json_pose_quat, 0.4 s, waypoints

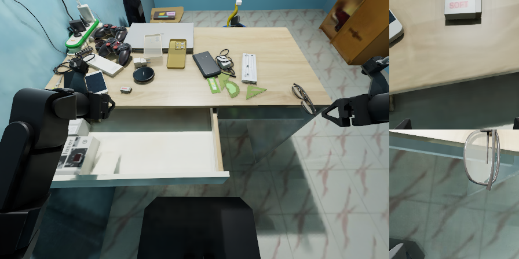R 461 -367 103, 51 1 -86, 14 -99 7, 67. L 513 310 71, 66 -3 -75, -14 -99 -8, 61. Base. Camera 220 26 423, 50 0 -87, 1 -100 0
{"right": {"position": [0.461, -0.367, 0.103], "rotation": [0.017, 0.961, 0.076, 0.264], "gripper": 0.067}, "left": {"position": [0.513, 0.310, 0.071], "rotation": [0.011, -0.932, 0.079, -0.353], "gripper": 0.061}, "base": [0.000, 0.000, 0.000]}

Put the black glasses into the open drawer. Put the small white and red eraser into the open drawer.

{"right": {"position": [0.461, -0.367, 0.102]}, "left": {"position": [0.512, 0.309, 0.071], "rotation": [0.008, -0.933, 0.075, -0.351]}, "base": [0.018, -0.006, 0.000]}
